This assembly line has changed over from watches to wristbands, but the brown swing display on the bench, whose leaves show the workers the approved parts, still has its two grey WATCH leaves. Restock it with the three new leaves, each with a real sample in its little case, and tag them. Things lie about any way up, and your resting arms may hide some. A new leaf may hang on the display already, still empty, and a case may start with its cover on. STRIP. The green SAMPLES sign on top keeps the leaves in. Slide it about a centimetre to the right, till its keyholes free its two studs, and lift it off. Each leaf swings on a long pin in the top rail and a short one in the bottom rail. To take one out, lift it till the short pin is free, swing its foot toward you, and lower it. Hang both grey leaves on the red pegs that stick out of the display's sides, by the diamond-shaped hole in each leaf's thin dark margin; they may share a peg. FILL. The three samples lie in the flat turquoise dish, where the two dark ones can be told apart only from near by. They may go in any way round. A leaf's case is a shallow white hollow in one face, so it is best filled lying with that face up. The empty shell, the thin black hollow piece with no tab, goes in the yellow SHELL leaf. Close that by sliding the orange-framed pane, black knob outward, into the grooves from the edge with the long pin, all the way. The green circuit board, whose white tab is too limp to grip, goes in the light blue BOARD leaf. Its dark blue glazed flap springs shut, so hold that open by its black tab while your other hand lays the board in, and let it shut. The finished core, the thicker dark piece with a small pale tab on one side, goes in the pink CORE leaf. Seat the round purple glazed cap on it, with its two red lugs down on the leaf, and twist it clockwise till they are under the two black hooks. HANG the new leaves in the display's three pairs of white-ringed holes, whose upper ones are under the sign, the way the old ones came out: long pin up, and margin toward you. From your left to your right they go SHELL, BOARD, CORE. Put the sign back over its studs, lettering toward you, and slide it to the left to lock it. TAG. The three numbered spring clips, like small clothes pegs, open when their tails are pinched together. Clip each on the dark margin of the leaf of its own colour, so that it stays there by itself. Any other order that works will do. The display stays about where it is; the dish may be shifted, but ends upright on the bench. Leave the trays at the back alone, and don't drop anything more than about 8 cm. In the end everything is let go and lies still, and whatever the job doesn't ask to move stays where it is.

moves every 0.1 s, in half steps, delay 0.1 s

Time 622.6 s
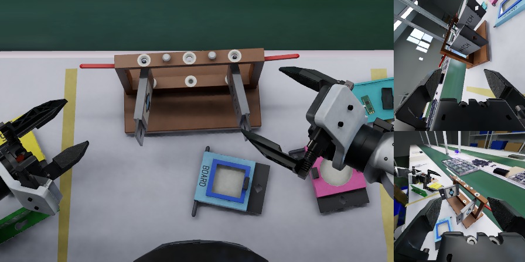C577 R515667290418526551553501585083e567677235 L459692290576515563516590460082e422669224

L538498514542520513500
L538500512540522513500
L538506507537526511500
L536510502531526509500
L529510499523522507500
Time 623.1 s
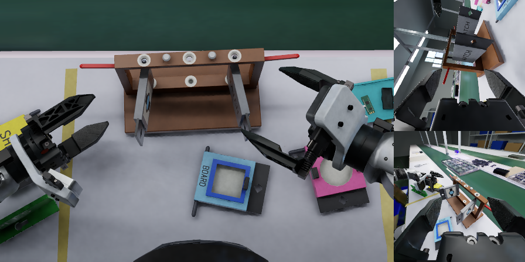C577 R515667290418526551553501585083e567677235 L466692293585504553504599487082e427676232

L523512497515518506500
L520508498512516503500
L522506499510516502500
L522506499508514501500
L520504498509512499500
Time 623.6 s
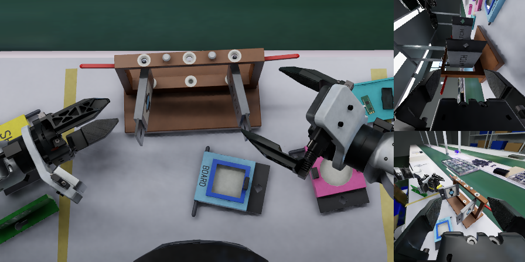C577 R515667290418526551553501585083e567677235 L469695293590503544499600495082e429676238

L520504498509512499500
L520502500509512499500
L518500499506510500500
L515500500504506500500
L513496499504504500500
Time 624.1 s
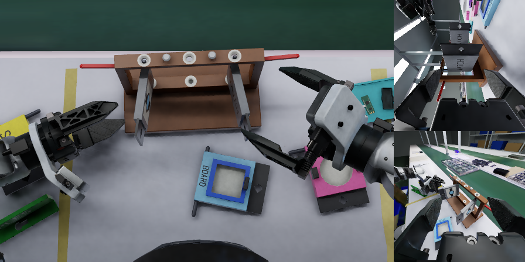C577 R515667290418526551553501585083e567677235 L471697293592502540498600498082e430676240

L511492500505504498500
L511492500503504497500
L510492502
L510492502
L508494501
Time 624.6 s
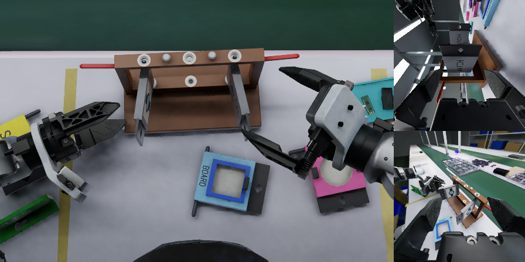C577 R515667290418526551553501585083e567677235 L472696293592501539499600499082e431676241

L504496500
L504496500
hold
hold
hold
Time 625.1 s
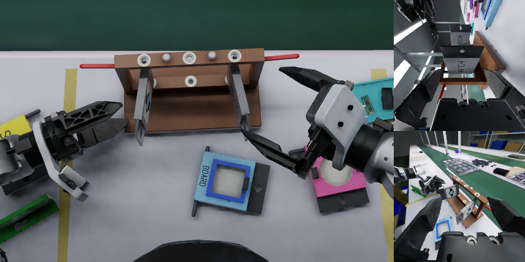C577 R515667290418526551553501585083e567677235 L473696293592501538499600500082e431676241

hold
L504494502503500499500
L510490502506498496500
L516492504504498495500
L516494509
L513496510
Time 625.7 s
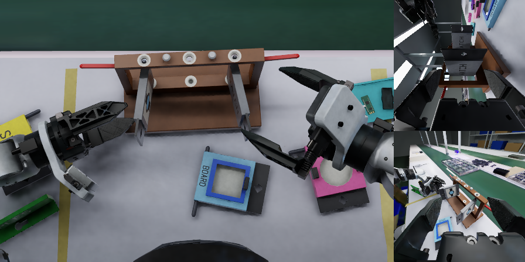C577 R515667290418526551553501585083e567677235 L475695293592499538501600501082e431677240

L508496508
L507496505
L508498506
L510496506
L510498508
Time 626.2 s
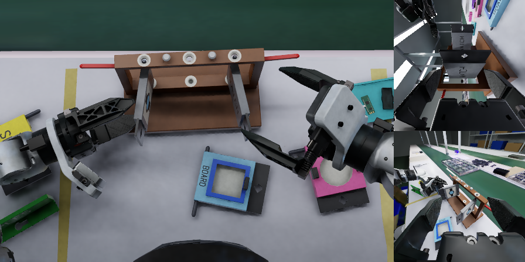C577 R515667290418526551553501585083e567677235 L477695294592499539501600501082e433678241

L510496508
L506496507
L501498503
L499496502
L499496502
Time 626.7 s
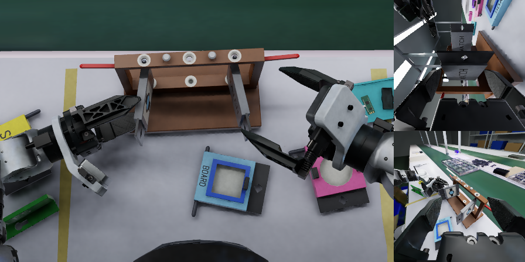C577 R515667290418526551553501585083e567677235 L479695295592499539501600501082e433678241

hold
hold
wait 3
L500500500500500500495
L499500502500500500495
L499500502500500500495
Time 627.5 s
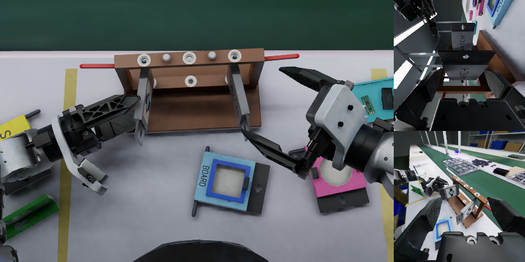C577 R515667290418526551553501585083e567677235 L479695295592498539501600502078e433678241

L497500501500500500495
L500500500502500501495
L500500500502500501495
L500492500502500501495
L501486498500500500495
